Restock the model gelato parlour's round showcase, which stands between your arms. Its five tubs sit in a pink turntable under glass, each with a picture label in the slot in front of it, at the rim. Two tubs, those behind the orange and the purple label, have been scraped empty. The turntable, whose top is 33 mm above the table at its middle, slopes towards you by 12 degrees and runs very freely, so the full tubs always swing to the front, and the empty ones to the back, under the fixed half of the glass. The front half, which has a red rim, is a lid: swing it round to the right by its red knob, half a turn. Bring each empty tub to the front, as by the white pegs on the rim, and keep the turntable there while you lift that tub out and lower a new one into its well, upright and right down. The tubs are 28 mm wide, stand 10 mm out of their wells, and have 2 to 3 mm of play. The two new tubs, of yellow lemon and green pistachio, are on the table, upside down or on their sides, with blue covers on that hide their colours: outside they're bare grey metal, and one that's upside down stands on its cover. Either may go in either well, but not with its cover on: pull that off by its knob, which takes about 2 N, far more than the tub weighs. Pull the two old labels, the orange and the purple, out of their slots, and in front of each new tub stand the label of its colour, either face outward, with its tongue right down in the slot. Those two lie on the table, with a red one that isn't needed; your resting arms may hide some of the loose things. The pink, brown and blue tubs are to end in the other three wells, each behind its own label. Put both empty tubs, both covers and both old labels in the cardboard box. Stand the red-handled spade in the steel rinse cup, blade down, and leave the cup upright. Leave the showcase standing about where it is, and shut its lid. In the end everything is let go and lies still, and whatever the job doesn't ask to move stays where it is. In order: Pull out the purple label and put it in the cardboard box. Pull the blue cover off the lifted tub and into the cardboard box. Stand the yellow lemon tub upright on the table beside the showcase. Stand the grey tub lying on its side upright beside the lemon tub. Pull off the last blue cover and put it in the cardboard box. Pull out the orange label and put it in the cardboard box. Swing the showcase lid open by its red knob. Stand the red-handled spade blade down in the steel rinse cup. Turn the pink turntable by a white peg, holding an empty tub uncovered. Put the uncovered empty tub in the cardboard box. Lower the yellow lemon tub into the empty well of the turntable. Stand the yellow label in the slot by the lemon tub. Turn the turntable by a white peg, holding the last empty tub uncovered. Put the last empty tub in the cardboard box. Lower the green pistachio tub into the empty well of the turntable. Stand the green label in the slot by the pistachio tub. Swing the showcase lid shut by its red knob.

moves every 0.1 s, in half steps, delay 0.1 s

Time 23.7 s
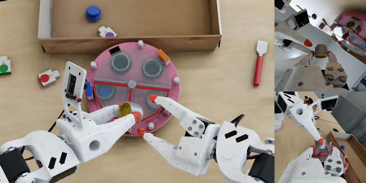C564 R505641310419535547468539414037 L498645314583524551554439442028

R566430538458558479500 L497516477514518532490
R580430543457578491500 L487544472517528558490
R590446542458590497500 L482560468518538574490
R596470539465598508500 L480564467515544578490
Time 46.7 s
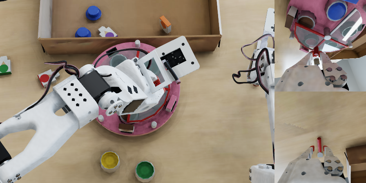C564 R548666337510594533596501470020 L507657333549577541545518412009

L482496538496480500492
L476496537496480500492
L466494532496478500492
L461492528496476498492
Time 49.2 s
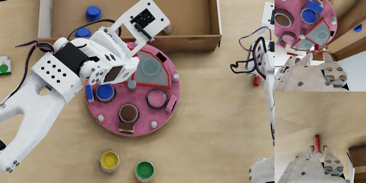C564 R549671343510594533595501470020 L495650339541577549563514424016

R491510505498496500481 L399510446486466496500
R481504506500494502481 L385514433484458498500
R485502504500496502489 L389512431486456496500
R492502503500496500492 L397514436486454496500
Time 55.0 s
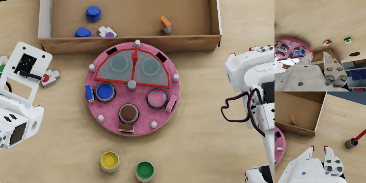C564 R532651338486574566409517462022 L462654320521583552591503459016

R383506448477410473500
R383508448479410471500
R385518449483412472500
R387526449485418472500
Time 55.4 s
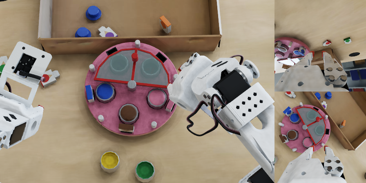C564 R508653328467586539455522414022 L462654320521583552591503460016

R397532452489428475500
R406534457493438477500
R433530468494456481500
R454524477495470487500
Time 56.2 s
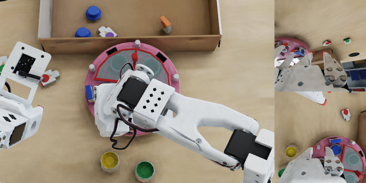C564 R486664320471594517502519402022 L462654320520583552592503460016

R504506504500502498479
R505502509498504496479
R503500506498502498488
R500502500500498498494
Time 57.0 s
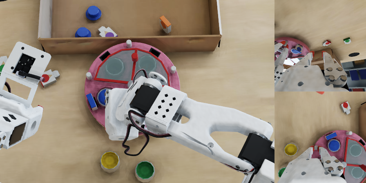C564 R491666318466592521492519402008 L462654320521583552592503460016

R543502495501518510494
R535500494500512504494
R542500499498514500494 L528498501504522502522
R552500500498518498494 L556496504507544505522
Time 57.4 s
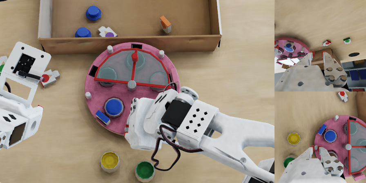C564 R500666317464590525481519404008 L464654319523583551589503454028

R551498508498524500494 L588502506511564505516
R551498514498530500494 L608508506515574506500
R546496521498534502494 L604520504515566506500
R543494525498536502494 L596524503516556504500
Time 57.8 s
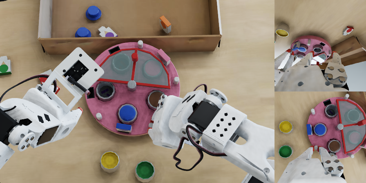C564 R508665319468590530465519408008 L481656321540580545564511424037

R535492528500534502494 L570522502512538503500
R527494529498532502494 L550516502508526503500
R521496527498530502494 L528506499504514500500
R517496526498526502494 L512500497502508500500
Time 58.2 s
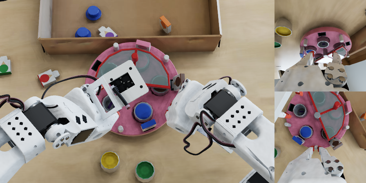C564 R514664326474589537444517419008 L491659322546579541549516414037

R510498515498514500494 L508498497
R504500502 L508498497
L506498499
L508498497
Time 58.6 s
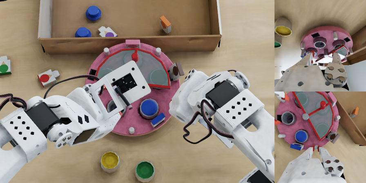C564 R515663328475589538440517422008 L491659322546579541549517414037

L508498497
L506500497
L506500497
L506500497
L506500497
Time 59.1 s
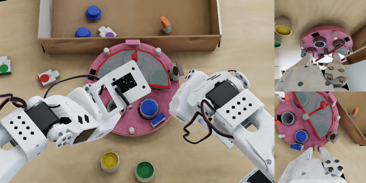C564 R515663328475589538440517422008 L491659323546578541549517414037

L508498497
L506498499
L506500497
L506500497
L504516502502502500500
L501534506500500500500
L500538504
L502528502
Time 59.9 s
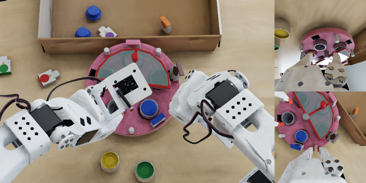C564 R515663328475589538440517422008 L492663323547578542549517414037

L504518502500502500500
L504514500
L504506504502500500480
L501500506502498500480
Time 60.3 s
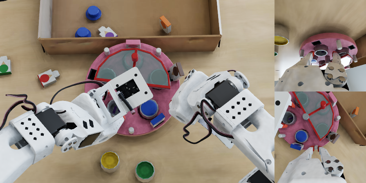C564 R515663328475589538440517422008 L492665324546578542549517414030

L501498506502500498485
L502500504502500500491
L505480494502504500491
L508460485500508500491
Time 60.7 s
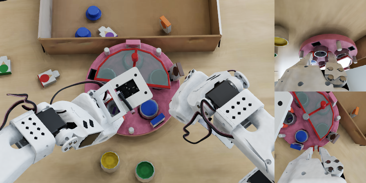C564 R515663328475589538440517422008 L492665323545579541549516414027

L500430496502500496490
L490412513503490494490
L486426539502480496490
L479452558502472498490
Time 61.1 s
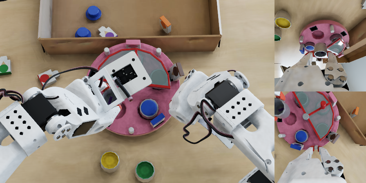C564 R515663328475589538440516422008 L490649326545577545554517417027

L466480587504464498490
L455492612509456495490
L448514621508456497490
L452530617508462497490
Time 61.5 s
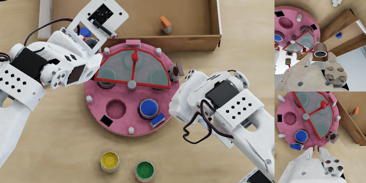C564 R515663328475589538440516422008 L479650349528576559578518440027

L459552598506472499490
L464564582506478497490
L476554556504486498490
L486538539504492498490
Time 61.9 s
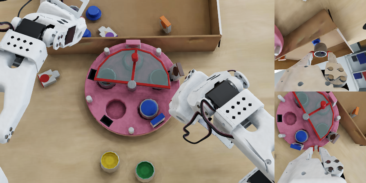C564 R515663328475589538440516422008 L473661362520575563586518451027

L498516522
L499504508
L502496504
L502498504
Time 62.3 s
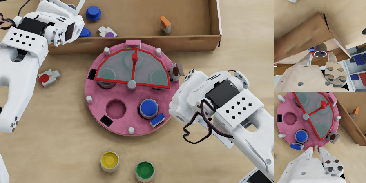C564 R515663328475589538440516422008 L472663365519574565586519453027

L502498504
L502498504
L502498504
L502498504
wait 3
L512496497502504500514
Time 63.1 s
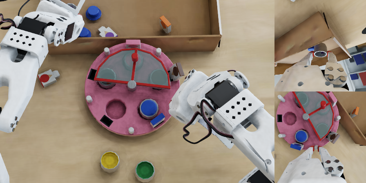C564 R515663328475589538440516422008 L472662365520573565586519453028

L523494493502508498513
L519472490502508500510
L509456489498504500500
L513456459496506500500
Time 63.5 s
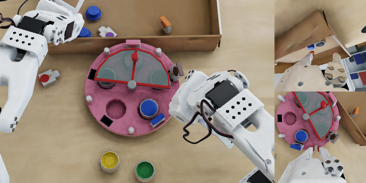C564 R515663328475589538440516422008 L472658364520573565586519453038

L514474427492508497500
L515486389486512496500
L515486367484516496500
L516494359484522496500
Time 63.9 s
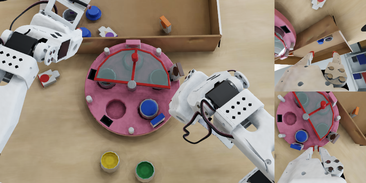C564 R515663328475589538440516422008 L475652345526575560584513447038

L514504359484526498500
L514526361484536500500
L511540364486542500500
L508546374486550502500
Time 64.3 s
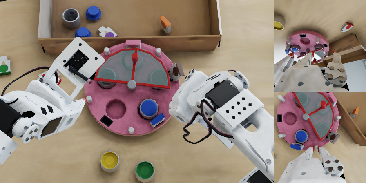C564 R515663328475589538440516422008 L478656317540580544569505428038

L509544384488556503500
L506534414490546503500
L503524440494536503500
L502512468496520502500
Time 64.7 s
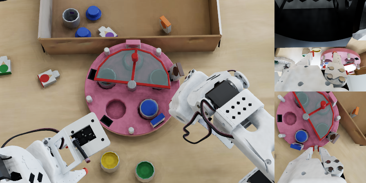C564 R515663328475589538440516422008 L480662299551583525543500410038

L499506488498506502500
L498504496
L498504496
L498504496
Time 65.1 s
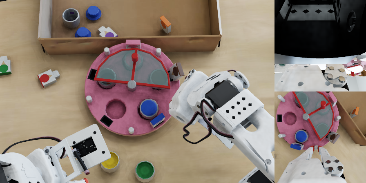C564 R515663328475589538440516422008 L480662298551583523542500409038

L498504496
L499504494
L496506496
L498504496
L499504494
L498504496
L498504496
L498504496
L515506508500500502500
L532510518500498500500
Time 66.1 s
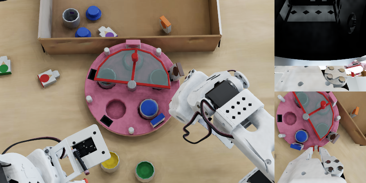C564 R515663328475589538440516422008 L482663299551583523542500409038

L540516521
L542518519
L529522513500500504500
L513526506
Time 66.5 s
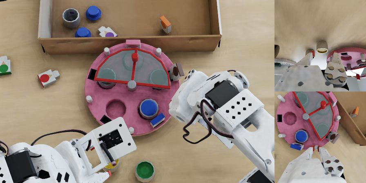C564 R515663328475589538440516422008 L490667303551583523542500409038

L508522503
L504518500
L500510502498498504479
L495506506500496502479
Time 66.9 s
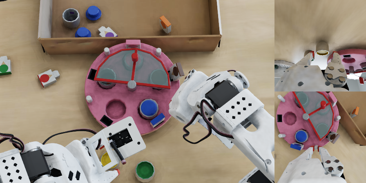C564 R515663328475589538440516422008 L491669303551583523542500409032

L496504504500498502485
L498502500500498502490
L498482502502502500490
L498460504504502500490
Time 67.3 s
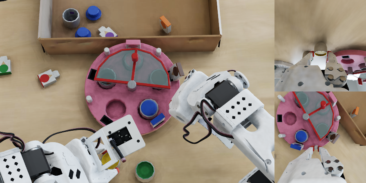C564 R515663328475589538440516422008 L490669304549584524543500410027

L501448526508498499490
L507444547515494496490
L509464561519494496490
L510480570523494497490
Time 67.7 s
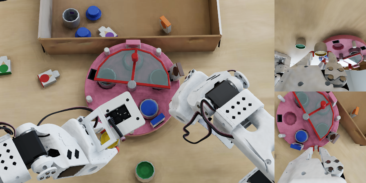C564 R515663328475589538440516422008 L491659312550580533547507412027

L507504561521496496490
L504522549518498498490
L501534528508498501490
L499536512
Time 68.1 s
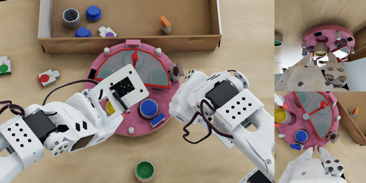C564 R515663328475589538440516422008 L492661323550574544551516416027

L500528504
L500522502
L500512502
L498506500
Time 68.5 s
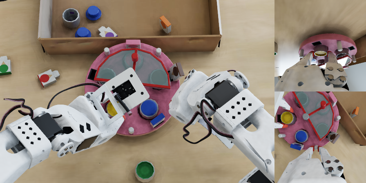C564 R515663328475589538440516422008 L492665324550574545551516416027

L498502500
hold
L505498493502506500514
L512496487502510498509
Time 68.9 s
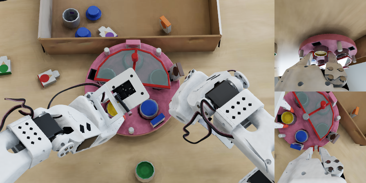C564 R515663328475589538440516422008 L492665324550574545551516416029

L508478485502508500507
L498460486
L489458493500498498500
L482466502498490496500
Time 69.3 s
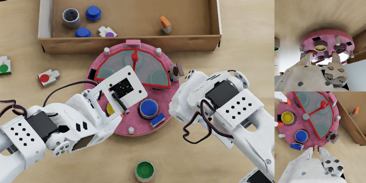C564 R515663328475589538440516422008 L491659322550574545551516416036

L457480503498480496500
L437486503499470494500
L407500503499452492500
L384504507501436488500
